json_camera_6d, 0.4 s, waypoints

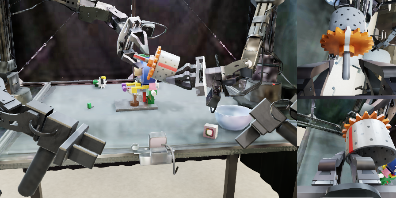R 70 -62 846, -96 12 26, 14 -63 77, 4. L -17 -120 870, 54 74 -40, 31 -61 -73, 48. Camera 369, 0 -95 -30
{"right": {"position": [0.070, -0.062, 0.846], "rotation": [-0.255, -0.770, -0.584, 0.135, -0.627, 0.767], "gripper": 0.004}, "left": {"position": [-0.017, -0.120, 0.870], "rotation": [0.785, -0.265, 0.559, 0.310, -0.614, -0.726], "gripper": 0.048}}

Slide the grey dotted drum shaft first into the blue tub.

{"right": {"position": [0.070, -0.062, 0.846], "rotation": [-0.255, -0.770, -0.584, 0.135, -0.627, 0.767], "gripper": 0.000}, "left": {"position": [0.001, -0.119, 0.877], "rotation": [0.881, -0.146, 0.451, 0.278, -0.611, -0.741], "gripper": 0.048}}
